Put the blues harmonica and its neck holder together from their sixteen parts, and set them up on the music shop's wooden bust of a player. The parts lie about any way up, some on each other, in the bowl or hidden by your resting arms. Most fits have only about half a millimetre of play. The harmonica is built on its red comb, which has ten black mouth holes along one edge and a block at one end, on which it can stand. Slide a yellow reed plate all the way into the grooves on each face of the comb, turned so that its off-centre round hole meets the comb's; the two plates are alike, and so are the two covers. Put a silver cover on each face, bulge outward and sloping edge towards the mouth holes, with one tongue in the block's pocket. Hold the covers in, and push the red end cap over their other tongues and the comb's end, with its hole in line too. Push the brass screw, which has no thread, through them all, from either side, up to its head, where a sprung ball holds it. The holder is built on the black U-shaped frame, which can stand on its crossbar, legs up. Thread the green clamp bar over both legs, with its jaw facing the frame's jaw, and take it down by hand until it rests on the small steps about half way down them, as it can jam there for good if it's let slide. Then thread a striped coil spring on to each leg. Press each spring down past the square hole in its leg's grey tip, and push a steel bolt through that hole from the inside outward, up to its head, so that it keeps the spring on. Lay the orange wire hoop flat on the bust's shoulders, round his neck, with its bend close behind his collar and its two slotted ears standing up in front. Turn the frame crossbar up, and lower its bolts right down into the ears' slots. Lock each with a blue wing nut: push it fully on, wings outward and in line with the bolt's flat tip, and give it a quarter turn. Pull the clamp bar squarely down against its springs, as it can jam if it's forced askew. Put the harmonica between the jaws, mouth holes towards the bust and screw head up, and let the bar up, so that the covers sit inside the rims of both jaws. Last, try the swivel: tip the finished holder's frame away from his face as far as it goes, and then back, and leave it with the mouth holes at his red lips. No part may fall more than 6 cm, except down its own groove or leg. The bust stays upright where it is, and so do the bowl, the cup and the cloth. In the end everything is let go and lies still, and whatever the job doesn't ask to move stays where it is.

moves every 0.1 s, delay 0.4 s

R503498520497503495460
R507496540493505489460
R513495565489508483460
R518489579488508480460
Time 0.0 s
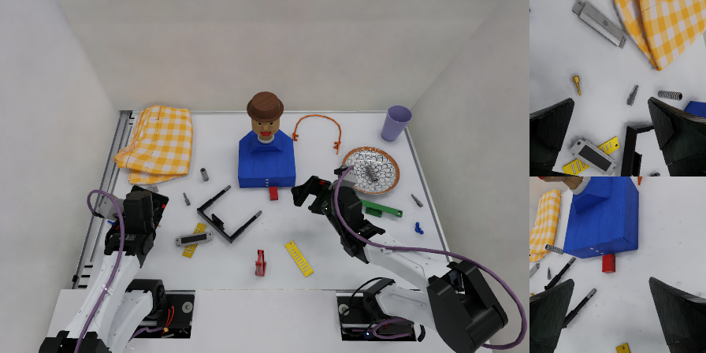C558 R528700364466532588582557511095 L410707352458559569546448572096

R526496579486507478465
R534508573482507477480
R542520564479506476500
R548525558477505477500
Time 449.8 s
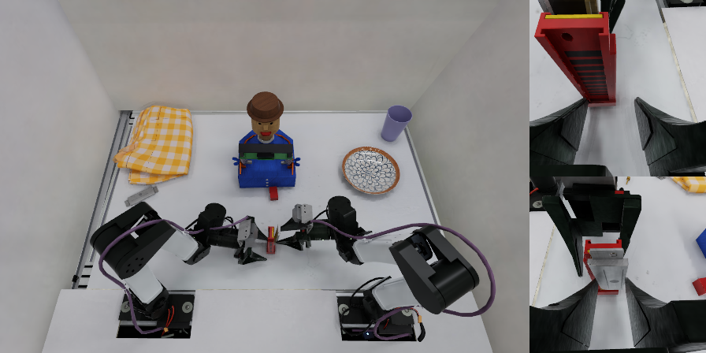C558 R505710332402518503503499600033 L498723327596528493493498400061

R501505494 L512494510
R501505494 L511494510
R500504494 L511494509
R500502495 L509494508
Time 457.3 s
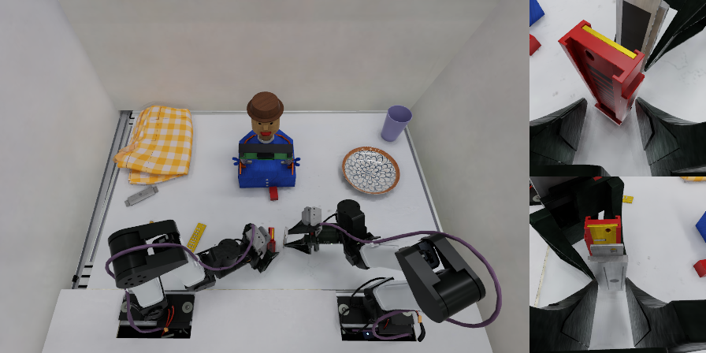C558 R511712330402518506506501600034 L502724331579530553556501417065

L507485502503501494500
L506488501503501495500
L504493500502501497500
L503497500
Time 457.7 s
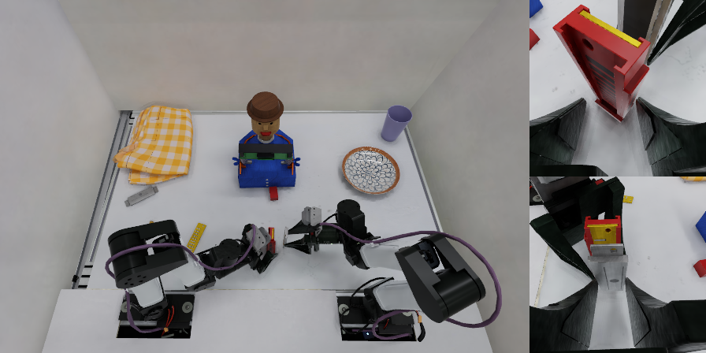C558 R511712330402518506506501600034 L501725331579531553556501417066

hold
L501502499
L501502499
L501502499
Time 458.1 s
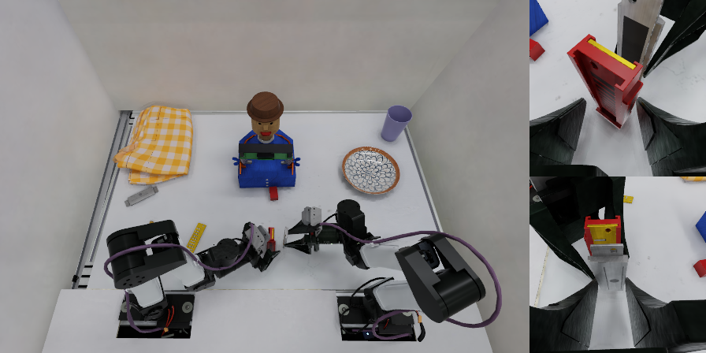C558 R511712330402518506506501600034 L503721331580525554556500417066

L501502499
L500502499
L500503499
L499503499
L499503499
L499503499
L499503499
L499503499
L499503500
L499503500
L499502500
L499502500
hold
L494501497
L488501494499499502500
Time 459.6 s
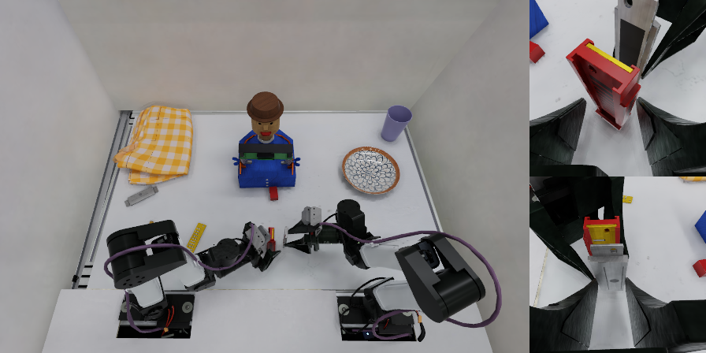C558 R511712331402518506506501600034 L503721331580525554556500417066

L487498485499503501500
L486496477499507501500
L487496476499513500500
L489499478500518501500
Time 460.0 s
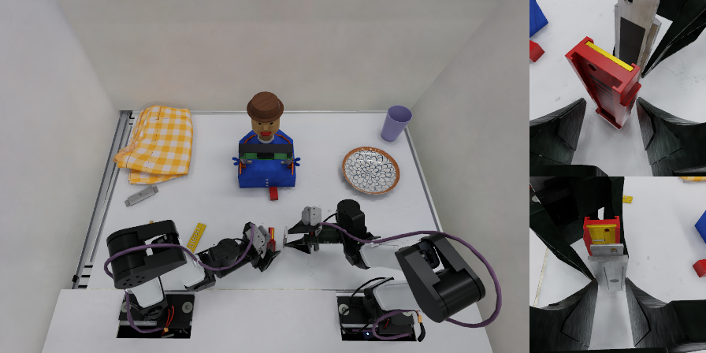C558 R511712331402518506506501600034 L503721331580526554556501417066

L489504484499522502500
L489506488499525503500
L489506490499527503500
L489506487499529502500
